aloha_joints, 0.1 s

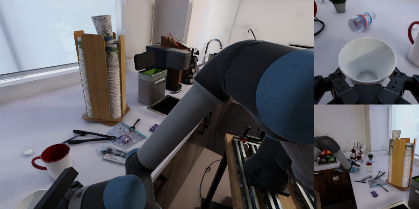R joints -152 -42 100 -203 -105 10, 653 423 73, 82 14 -56, 18 -98 0, 76. Camera 339 538 536, 23 -84 -48, -95 -30 8
[-2.659, -0.740, 1.751, -3.538, -1.824, 0.175, 0.89]

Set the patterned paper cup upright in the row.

[-2.656, -0.717, 1.749, -3.554, -1.827, 0.177, 0.89]
